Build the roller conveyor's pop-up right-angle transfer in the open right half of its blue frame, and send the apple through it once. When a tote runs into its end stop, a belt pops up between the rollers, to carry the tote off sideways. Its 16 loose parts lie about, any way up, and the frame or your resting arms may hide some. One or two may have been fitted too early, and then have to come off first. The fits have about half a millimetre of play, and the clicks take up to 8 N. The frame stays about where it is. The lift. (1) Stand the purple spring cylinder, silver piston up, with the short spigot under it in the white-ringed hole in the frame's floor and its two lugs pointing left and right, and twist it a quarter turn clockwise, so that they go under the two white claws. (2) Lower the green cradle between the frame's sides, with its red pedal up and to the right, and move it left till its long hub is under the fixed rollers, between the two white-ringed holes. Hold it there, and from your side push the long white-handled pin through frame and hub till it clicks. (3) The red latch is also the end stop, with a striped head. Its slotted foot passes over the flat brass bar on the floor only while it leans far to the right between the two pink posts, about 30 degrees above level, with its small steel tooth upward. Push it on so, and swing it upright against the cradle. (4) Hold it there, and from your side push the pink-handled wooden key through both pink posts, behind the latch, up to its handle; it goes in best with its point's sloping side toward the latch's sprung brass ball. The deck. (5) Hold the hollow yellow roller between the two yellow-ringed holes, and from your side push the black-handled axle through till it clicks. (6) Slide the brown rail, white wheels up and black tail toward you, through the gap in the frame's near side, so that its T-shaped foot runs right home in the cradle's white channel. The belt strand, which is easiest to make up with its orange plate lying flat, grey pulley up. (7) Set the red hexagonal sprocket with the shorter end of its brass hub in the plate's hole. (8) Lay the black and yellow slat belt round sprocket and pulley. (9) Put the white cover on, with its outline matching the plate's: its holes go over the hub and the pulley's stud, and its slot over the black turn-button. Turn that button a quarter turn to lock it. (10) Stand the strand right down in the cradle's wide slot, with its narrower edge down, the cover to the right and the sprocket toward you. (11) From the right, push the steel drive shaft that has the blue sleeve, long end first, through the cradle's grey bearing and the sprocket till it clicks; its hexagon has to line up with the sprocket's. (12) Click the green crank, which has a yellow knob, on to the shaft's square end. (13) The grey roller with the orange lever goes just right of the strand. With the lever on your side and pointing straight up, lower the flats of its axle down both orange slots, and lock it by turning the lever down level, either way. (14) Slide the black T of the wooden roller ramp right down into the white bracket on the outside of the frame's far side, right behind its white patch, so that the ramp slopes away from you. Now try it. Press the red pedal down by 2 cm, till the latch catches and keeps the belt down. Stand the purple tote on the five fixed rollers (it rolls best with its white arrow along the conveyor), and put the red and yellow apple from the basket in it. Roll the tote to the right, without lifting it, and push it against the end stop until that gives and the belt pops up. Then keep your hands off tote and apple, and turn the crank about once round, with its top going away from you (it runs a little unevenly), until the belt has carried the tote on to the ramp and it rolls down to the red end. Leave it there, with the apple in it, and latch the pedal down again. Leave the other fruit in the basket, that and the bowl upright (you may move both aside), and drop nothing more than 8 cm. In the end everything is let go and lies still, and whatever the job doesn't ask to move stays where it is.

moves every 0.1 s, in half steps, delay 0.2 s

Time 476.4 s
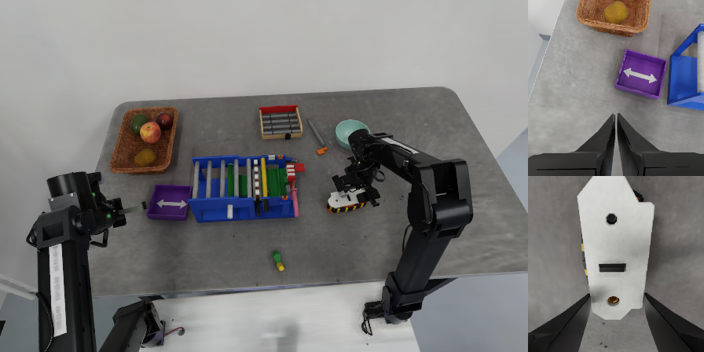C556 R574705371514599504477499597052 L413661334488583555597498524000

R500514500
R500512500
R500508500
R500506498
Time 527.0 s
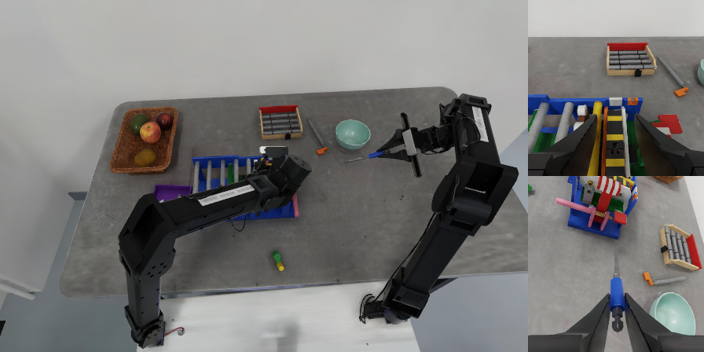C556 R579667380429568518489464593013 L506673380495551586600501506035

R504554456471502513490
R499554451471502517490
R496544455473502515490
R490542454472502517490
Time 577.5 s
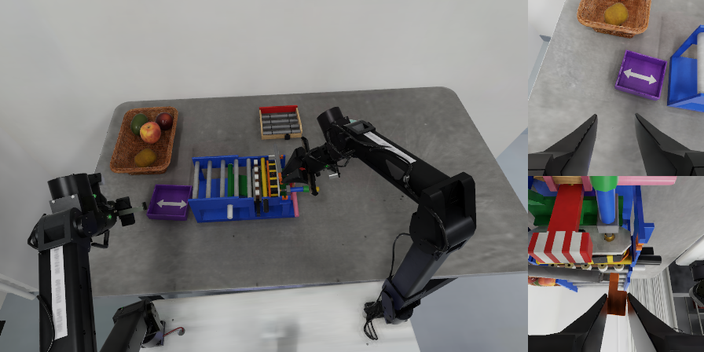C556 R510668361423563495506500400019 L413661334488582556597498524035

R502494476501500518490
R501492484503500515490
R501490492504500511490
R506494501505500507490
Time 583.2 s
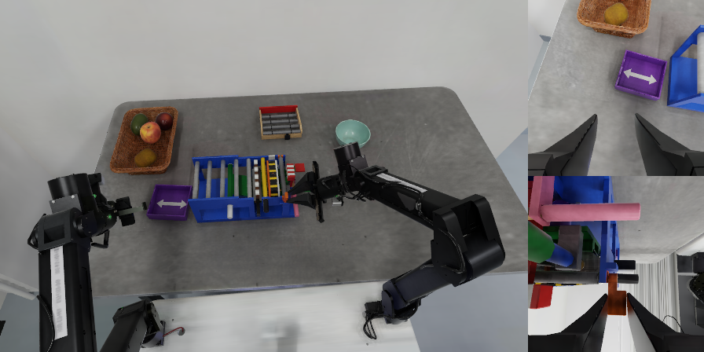C556 R514678353412547503499504400018 L413661334488582556597498524035

R500510500
R500510500
R500500500500500500490
hold
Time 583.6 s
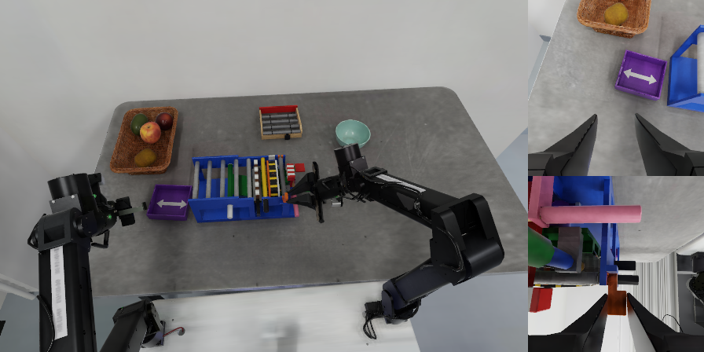C556 R514678353411546503499504400018 L413661334488582556597498524035

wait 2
R500502500500500500516
R500502500500500500516
R500500500500500500513
hold
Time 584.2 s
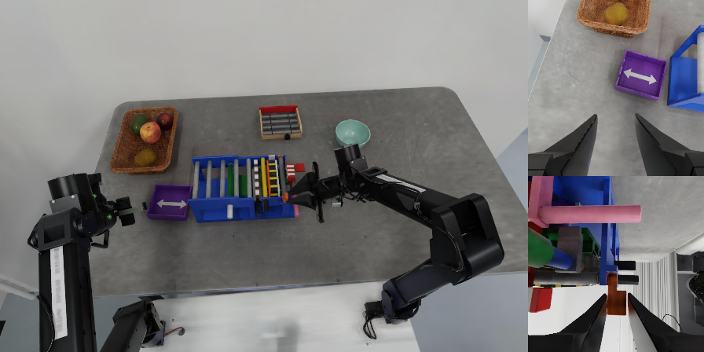C556 R514678353411546502500504400026 L413661334488582556597498524035

hold
hold
hold
hold
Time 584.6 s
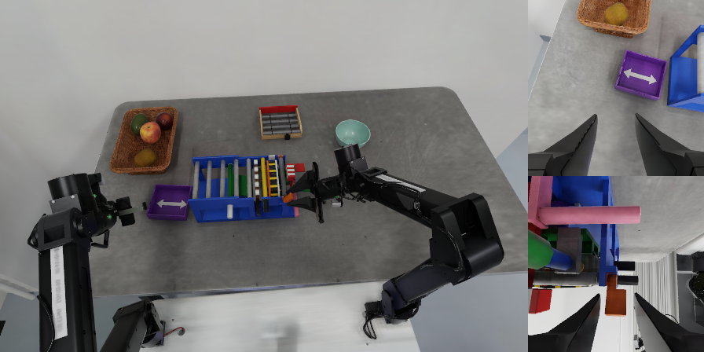C556 R514678353411546502500504400033 L413661334488582556597498524035

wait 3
R521488498500500500507
R540476495498498500507
R537446497
R523424498
R503432494510490490500
R489450492516486479500
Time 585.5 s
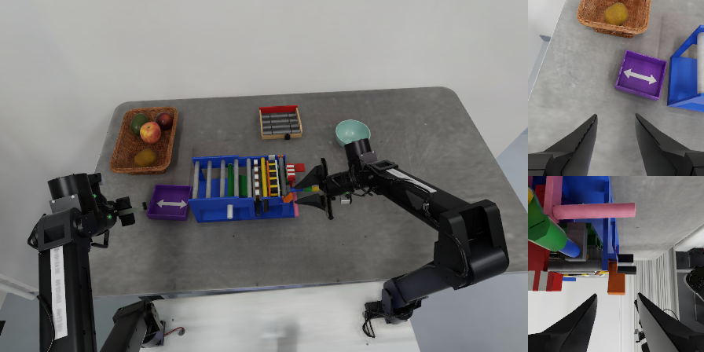C556 R519674353411546502499503400040 L413661334488582556597498524035

R486484489522484469500
R487504492524484468500
R491518494524484466500
R492516497526482468500
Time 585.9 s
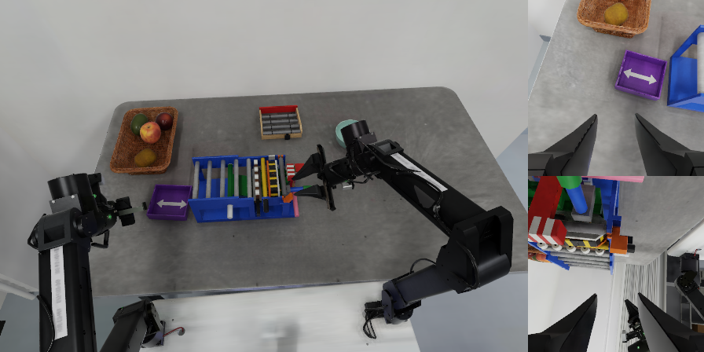C556 R517663352417556500509513401040 L413661334488582556597498524035

R495516495526480468500
R497516495526480468500
R499516496528478470500
R500514498528478470500
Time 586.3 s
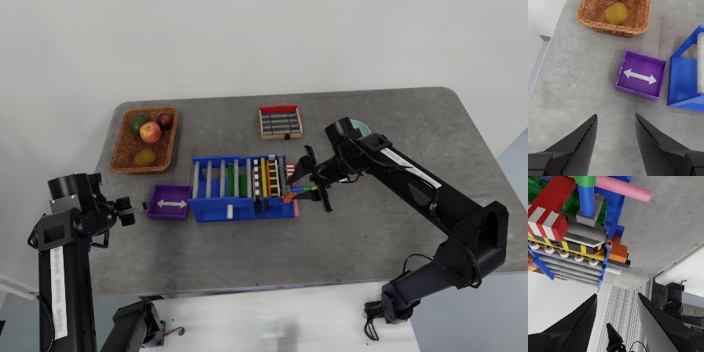C556 R515665350428569500523523405040 L413661334488582556597498524035

R500512498526476470500
R500510498526476470500
R502510498526476470500
R504510499526476470500
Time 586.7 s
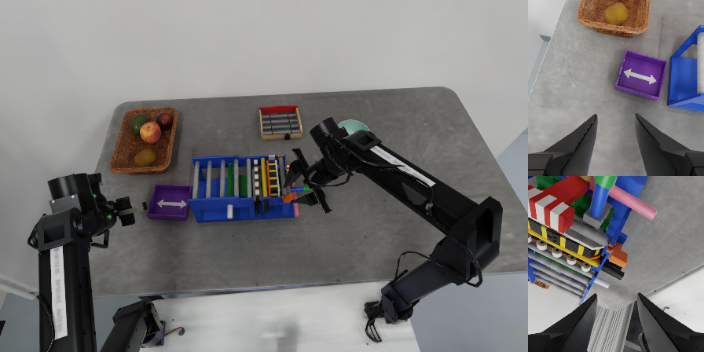C556 R514668348442582502543533416040 L413661334488582556597498524035

R506506501526476470500
R506504501526474470500
R506502501526474470500
R506502501526474470500
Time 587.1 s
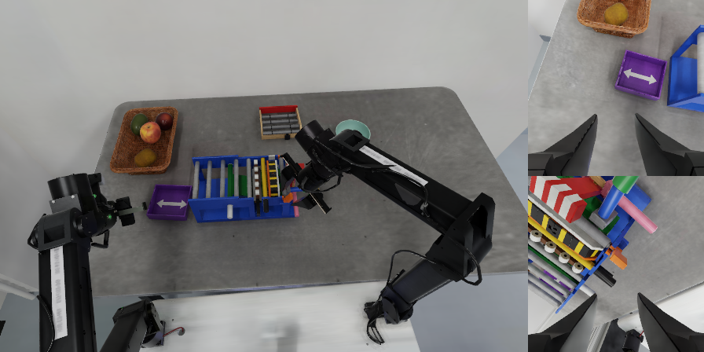C556 R513669347456590506561535429040 L413661334488582556597498524035

R508500503526474470500
R507496505526474470500
R507494505526474470500
R508494503526472470500
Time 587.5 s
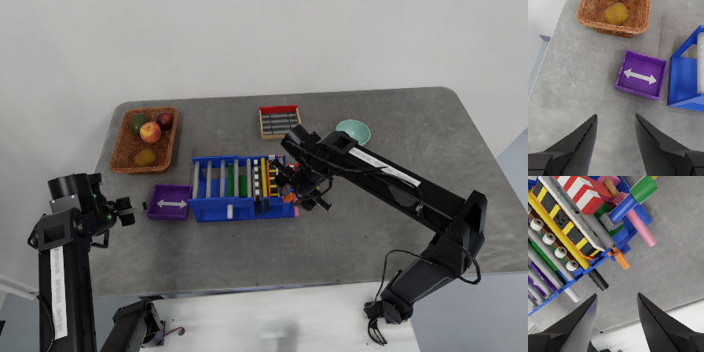C556 R513669346469594513578533446040 L413661334488582556597498524035

R508492503524472470500
R507488505523472472500
R507486507525472472500
R505484507526472470500
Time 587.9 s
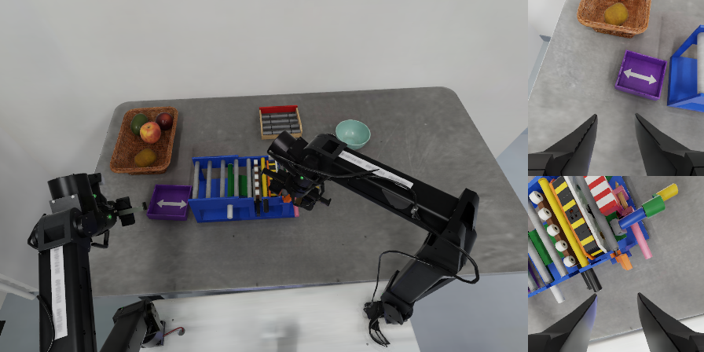C556 R513668345482596522590525465040 L413661334488582556597498524035

R503484507526472470500
R505484507524474470500
R505482507524474470500
R503482507526474470500
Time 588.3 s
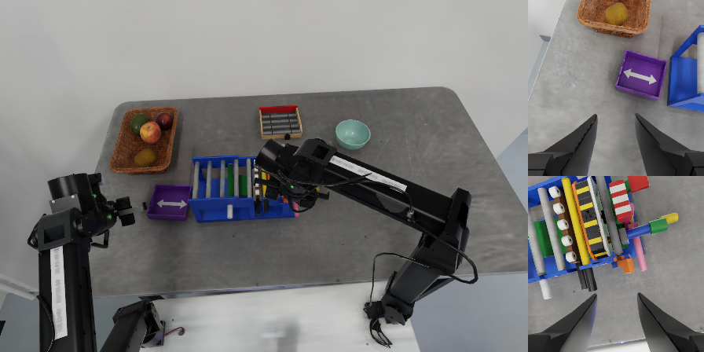C556 R513666345491595531597515483040 L413661334488582556597498524035

R503492507520480477500
R503502507515486484500
R505512507510490488500
R503514505510492488500
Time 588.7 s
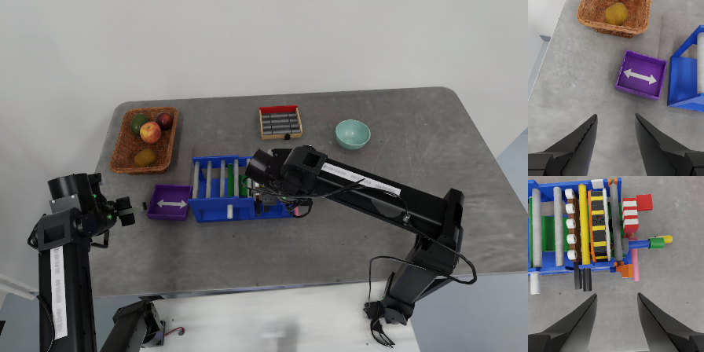C556 R513664345499591543600501501040 L413661334488582556597498524035

R503510507512492490500
R503504507509496494500
R503498509507498495500
R503496507505500497500
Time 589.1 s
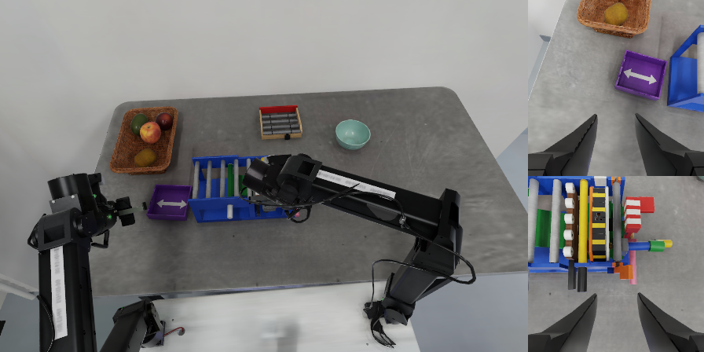C556 R513668345502589546600495506040 L413661334488582556597498524035

R503496507
R503496507
R503496505
R501496504
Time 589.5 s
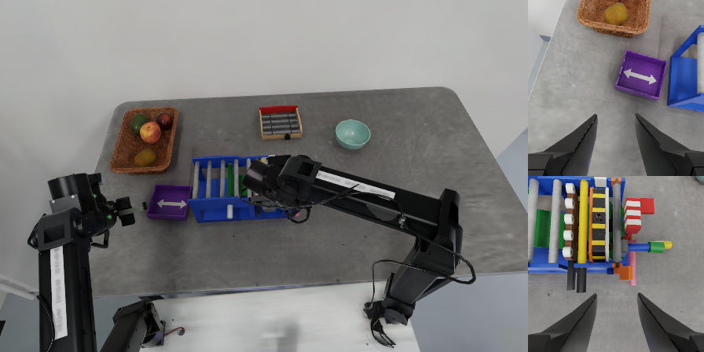C556 R513668345502589546600494506040 L413661334488582556597498524035

hold
hold
hold
hold
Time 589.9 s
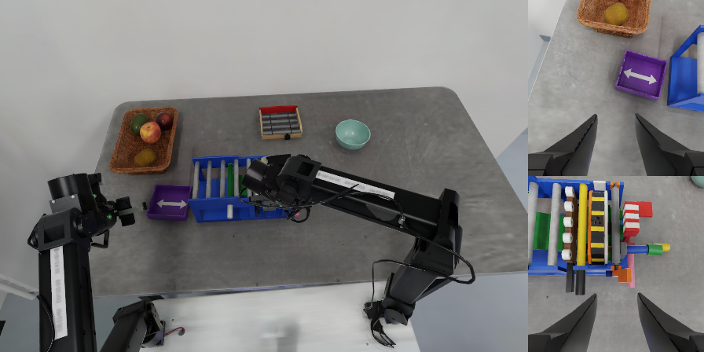C556 R513667346503588548600493506040 L413661334488582556597498524035

R510502502498502514500
R520506504495504528500
R524506504493502537500
R516504503493500539500
R504504501495498528500
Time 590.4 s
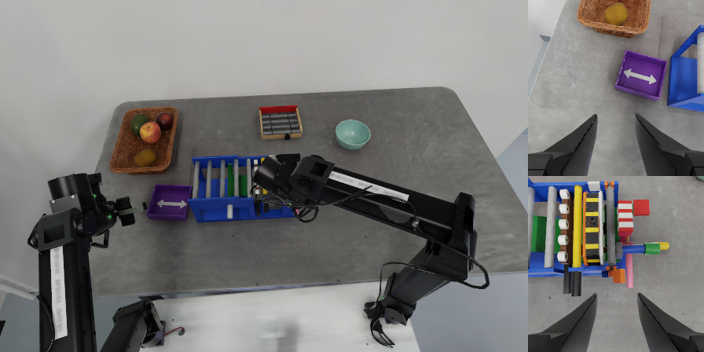C556 R516668346498588547600500504040 L413661334488582556597498524035

R502502500497498526500
R504504499499498526500
R508500499499498528500
R504498499501496529500
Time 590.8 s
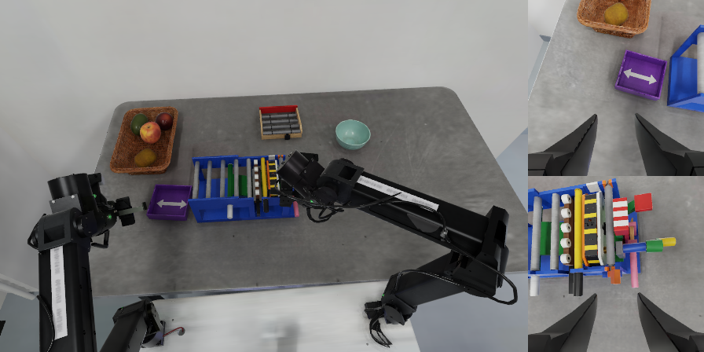C556 R519668346482588545598518503040 L413661334488582556597498524035

R504498499503496529500
R504496499505494529500
R498496500503496519500
R494496499500496510500
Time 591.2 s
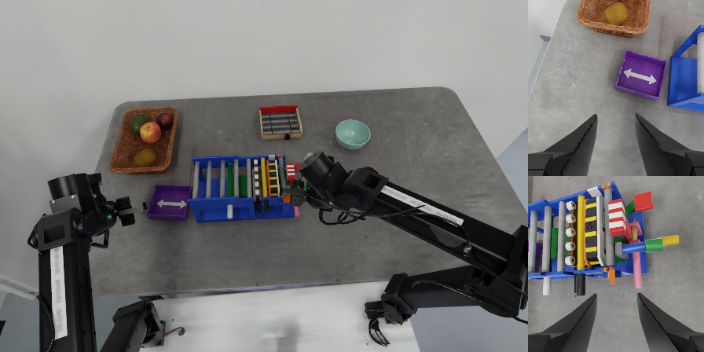C556 R522668346467582546593536504040 L413661334488582556597498524035

R494498499
R494500497
R496500497
R496500499
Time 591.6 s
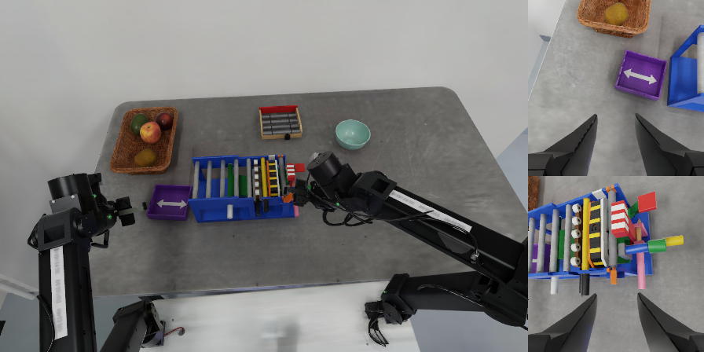C556 R522668347462580546591540505040 L413661334488582556597498524035

hold
hold
hold
hold
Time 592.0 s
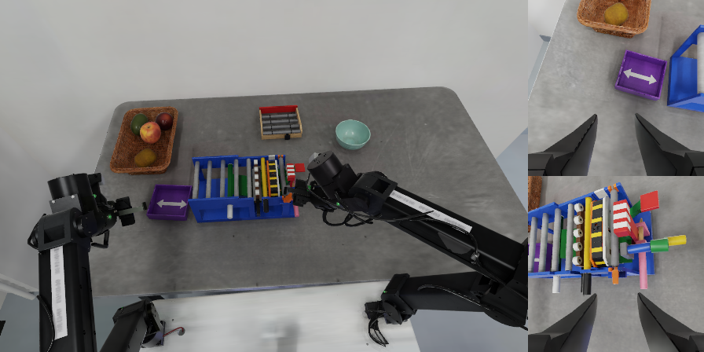C556 R522668346461580545591541505040 L413661334488582556597498524035

hold
R491512506502500500493
R483524513504500501493
R478530518504500503495
R480528519
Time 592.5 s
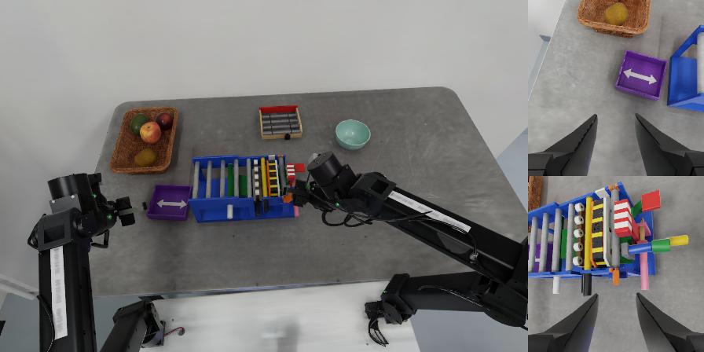C556 R521669347460580546591542506035 L413661334488582556597498524035

R485516514
R490514512
R492514513
R492518511
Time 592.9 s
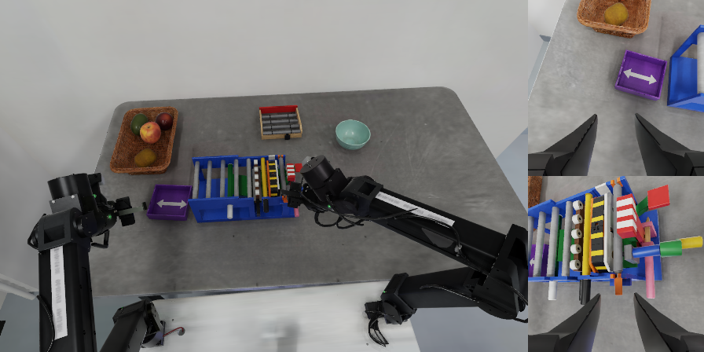C556 R518674349459579546590543506032 L413661334488582556597498524035

R490514510
R492512509
R492512509
R493512507
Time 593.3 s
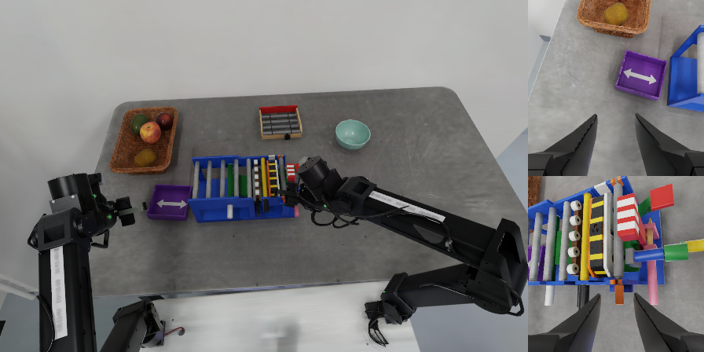C556 R516677351459579547590543506032 L413661334488582556597498524035

R493514507
R495510505
R497504504
hold
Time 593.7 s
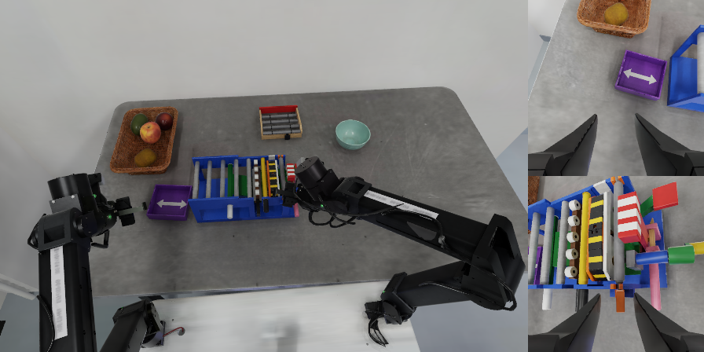C556 R515679353459579547590543506032 L413661334488582556597498524035

hold
hold
R500502500500498500468
R500500500500498500468
R500500500500500500482
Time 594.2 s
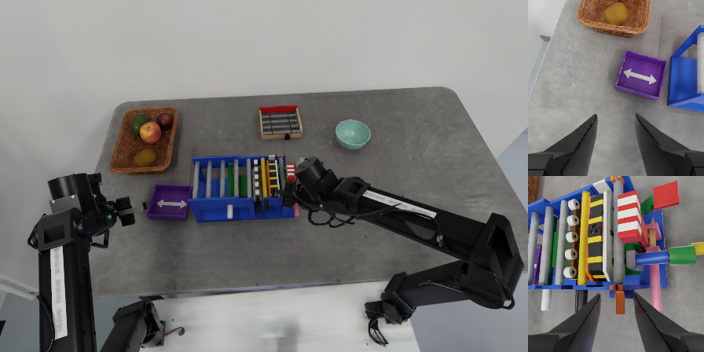C556 R515679353459579547590543506026 L413661334488582556597498524035

R498502500500500500494
R498500500500500500494
R498500500500500500494
hold
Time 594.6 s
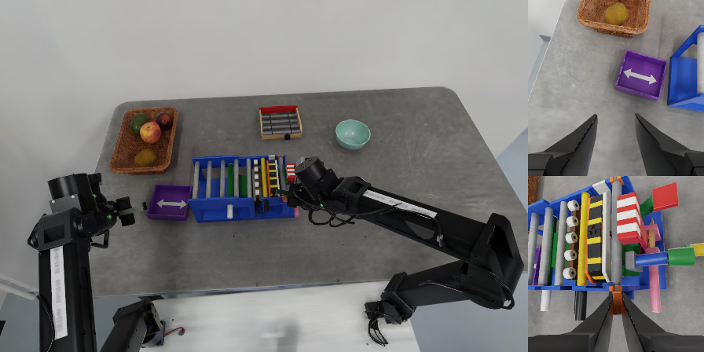C556 R515679353460579547590543506007 L413661334488582556597498524035

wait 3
R500502500500500510494
R502502500499500518494
R500502498498498524494
R500502500497498526494
R500504500497498526494
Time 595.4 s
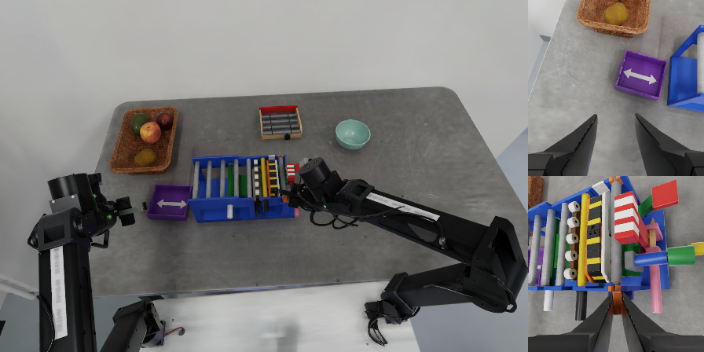C556 R516680353455576547587548506007 L413661334488582556597498524035

R500502498497498526494
R500502498499498526494
R500502500499498526494
R500502500497498526494
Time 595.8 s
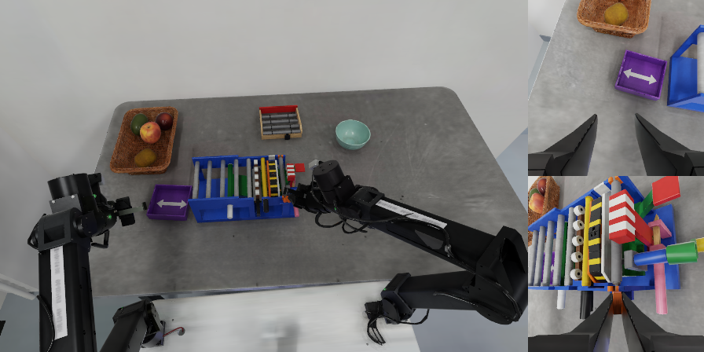C556 R516680353443568546579562506007 L413661334488582556597498524035

R500502500497498526494
R498502500498500524494
R498502500500500524494
R500502500499498526494
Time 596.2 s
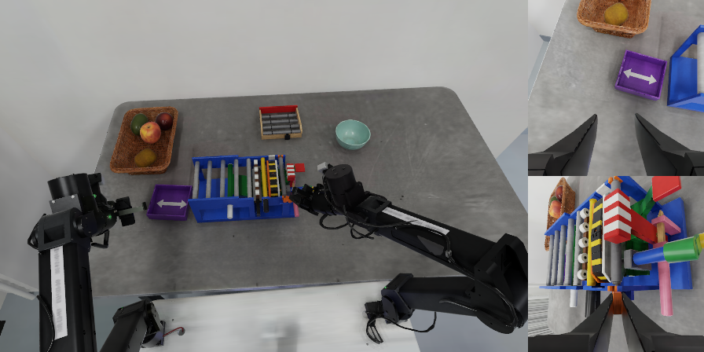C556 R517681353433559545568573505008 L413661334488582556597498524035

R498502500499498526494
R498502500499498526494
R498502500499498526494
R498502500499498526494
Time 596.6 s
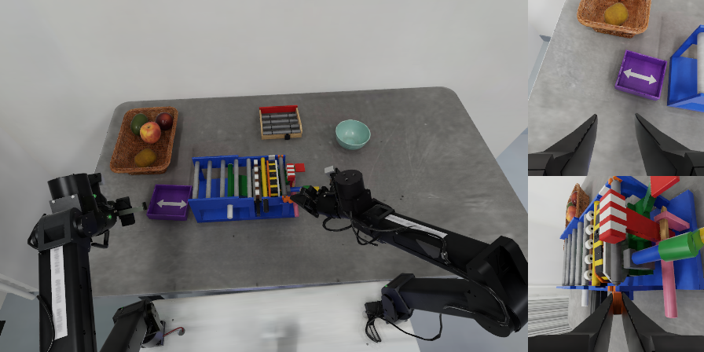C556 R518681353425548545555583504008 L413661334488582556597498524035

R498500500500500524494
R498500500500500524494
R498502500498500524494
R498502500498498524494
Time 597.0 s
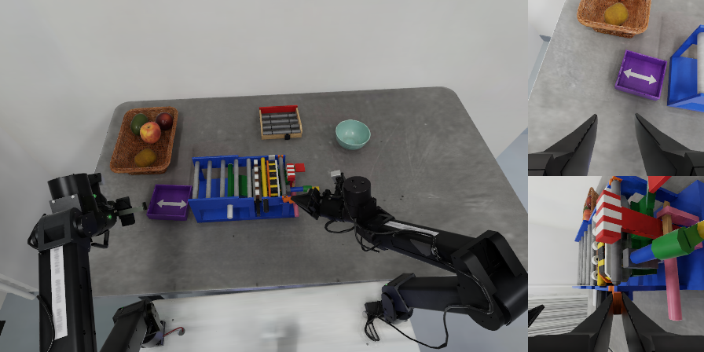C556 R518682353418536544541591503008 L413661334488582556597498524035

R498502498498498524494
R498502498500500524494
R498502500497500526494
R498502500497500526494
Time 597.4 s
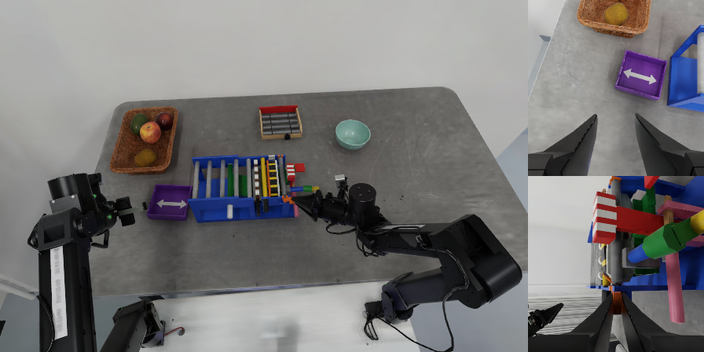C556 R518683353413523544527596502008 L413661334488582556597498524035

R496502497498498524494
R496500497498498524494
R496500497498498524494
R496498499499500516494
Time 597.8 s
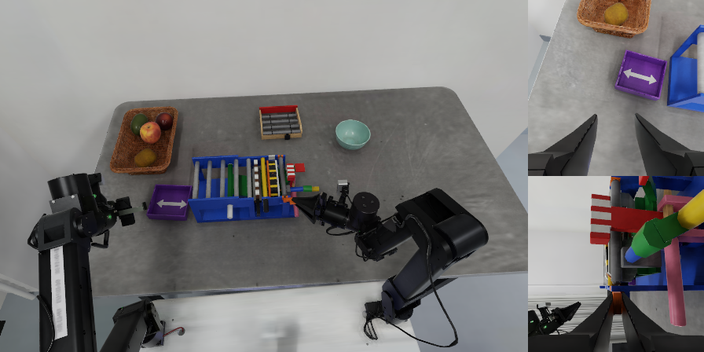C556 R518683353411511544513599502008 L413661334488582556597498524035

R496496499499500508494
R496498499
R496498497
R496498499
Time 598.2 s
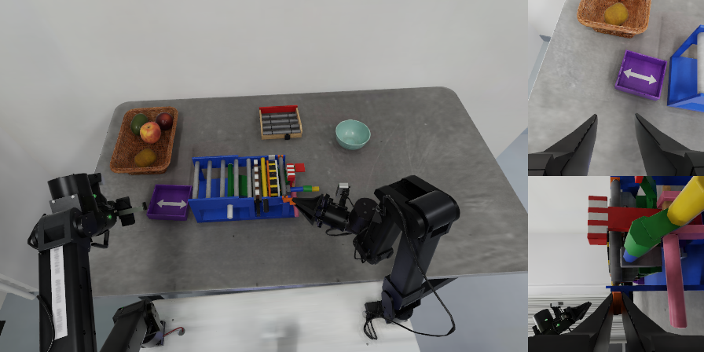C556 R518684353410502544503600501008 L413661334488582556597498524035

R496498499
R496498499
R496498499
R498498500500500500516
R498500500500500500516
R500500500500500500512
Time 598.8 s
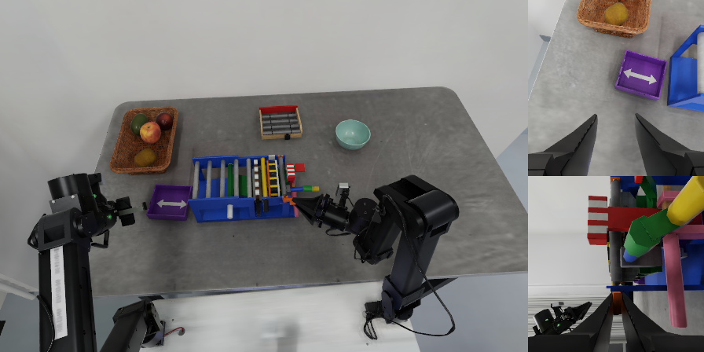C556 R518684353410502543503600501009 L413661334488582556597498524035

hold
R500504500
R502506500
R502506500
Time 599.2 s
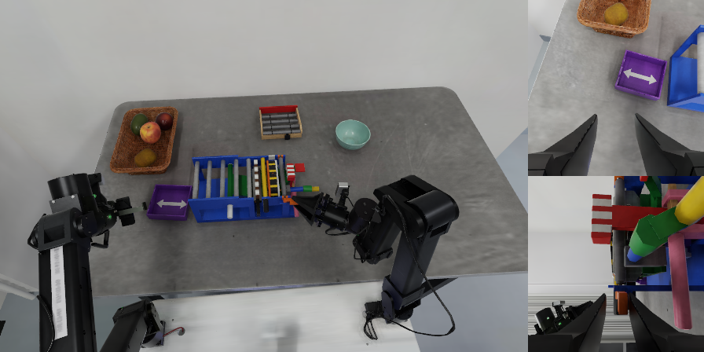C556 R518683353410501543502600502022 L413661334488582556597498524035

R500506500
R502506500
R502506500
R502480500
R504456501500502498500
R504440501
R502446502497502493500
R498436522498504489500
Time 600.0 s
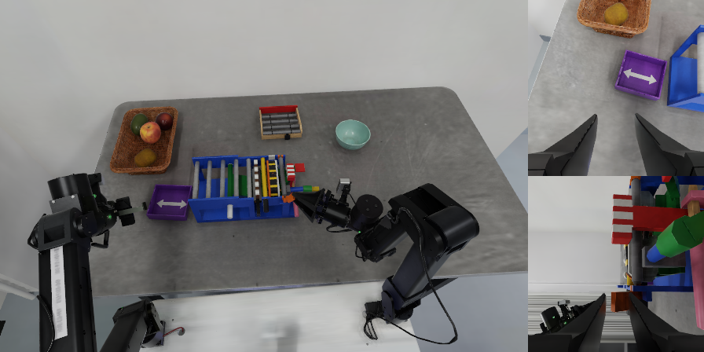C556 R518676353410500543501600503022 L413661334488582556597498524035

R497430540500508488500
R499456561503514482500
R499484573504518478500
R500496579506520477500
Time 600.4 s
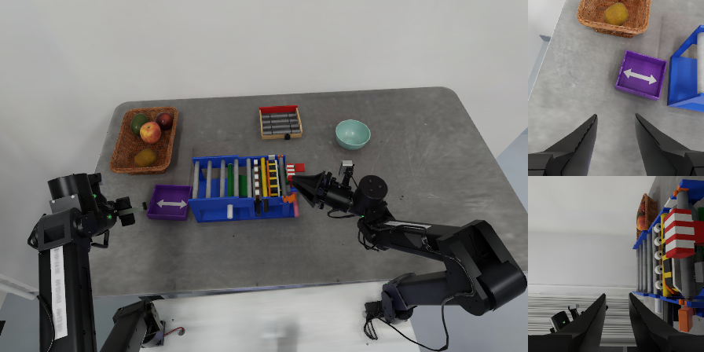C556 R517662358411502545505600505022 L413661334488582556597498524035

R503496553505514483500
R504500556507514481500
R504504568508516477500
R504504580511518474500
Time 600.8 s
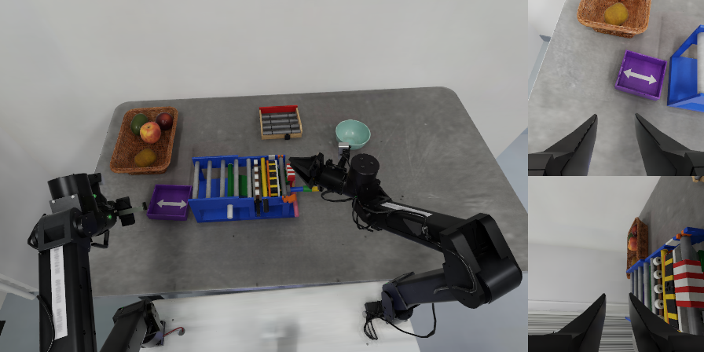C556 R516660370416511553517598507022 L413661334488582556597498524035

R506508580509518471500
R508514581510516469500
R511516575509514471500
R511520573507514471500
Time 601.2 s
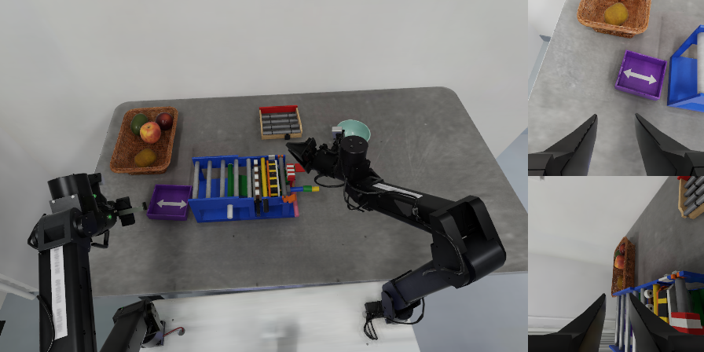C556 R515660384423520561533594510022 L413661334488582556597498524035

R513522575508514469500
R514522568507512471500
R517526566506512469500
R517530572506512465500
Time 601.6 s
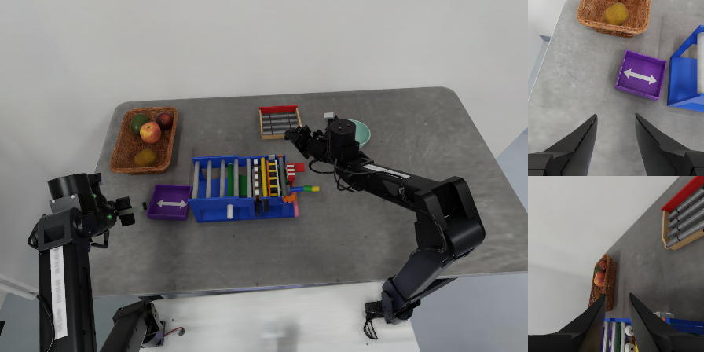C556 R515664397432530567549586511022 L413661334488582556597498524035

R515528562506510469500
R518534558504510466500
R521536565505510462500
R521532555504508468500
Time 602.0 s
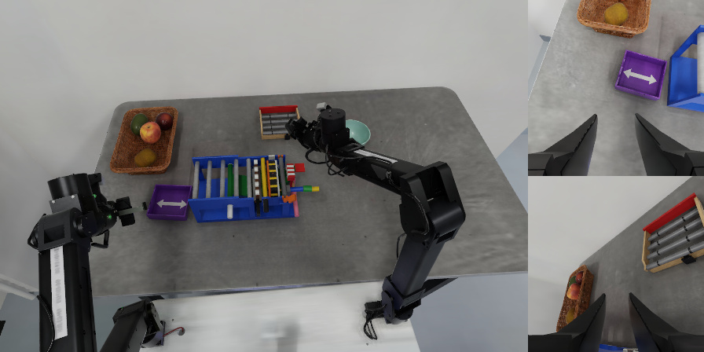C556 R517669409443539572565576511022 L413661334488582556597498524035

R523538551502506468500
R524542559500506464500
R522536547501506470500
R527542543500506465500
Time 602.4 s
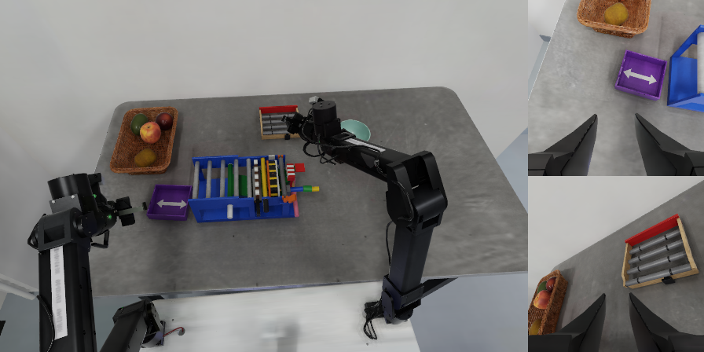C556 R518674420453547575578561510022 L413661334488582556597498524035

R529544552499504459500
R525536541499504469500
R528544536496504467500
R531546544497502461500
